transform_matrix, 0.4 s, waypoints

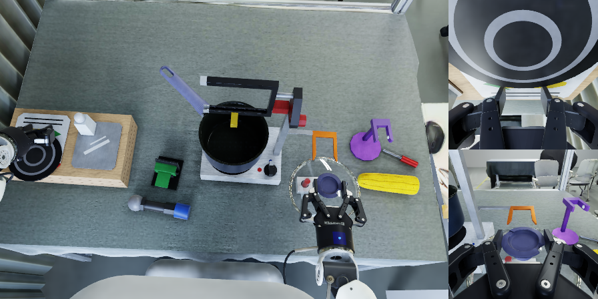R 366 -270 142, 97 -4 -26, -4 -100 0, 62. L 500 454 95, 63 -2 -78, 4 100 0, 50. Camera 122 -36 988, 36 1 -93, 4 -100 0
right matrix: 0.258 -0.044 0.965 0.366 -0.009 -0.999 -0.043 -0.270 0.966 0.003 -0.258 0.142; gripper: 0.062
left matrix: -0.777 0.036 0.629 0.500 0.028 0.999 -0.023 0.454 -0.629 0.000 -0.777 0.095; gripper: 0.050

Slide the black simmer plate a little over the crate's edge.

right matrix: 0.256 -0.041 0.966 0.388 -0.009 -0.999 -0.041 -0.270 0.967 0.002 -0.256 0.143; gripper: 0.021
left matrix: -0.787 0.029 0.616 0.496 0.024 1.000 -0.017 0.456 -0.616 0.002 -0.787 0.092
